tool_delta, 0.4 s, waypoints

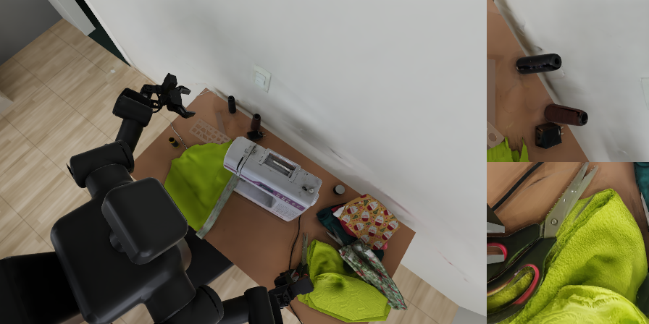R 216 1048 -186, 50 83 25, 45 0 -89, 21. L -213 884 539, 79 59 19, 25 -2 -97, 107. Camera 1080, 0 96 29, 100 0 0

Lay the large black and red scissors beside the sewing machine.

R499499514500500500479
